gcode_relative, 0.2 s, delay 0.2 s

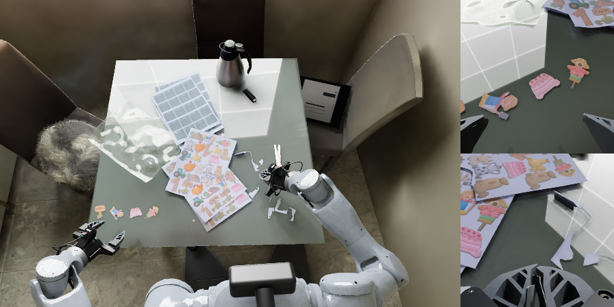R 437 -82 53, 46 55 -69, 78 -62 2, 3. L 259 466 89, 64 -31 -70, -45 -89 -1, 78. Camera 48 52 1146, 41 -1 -91, -5 -100 -1

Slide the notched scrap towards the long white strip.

T1 G91 G1 X-0.6 Y-0.7 Z-0.1 A0.4 B0.2 C-0.1 S2.5
T2 G91 G1 X0.0 Y0.0 Z0.0 A0.0 B0.0 C0.0 S78.8
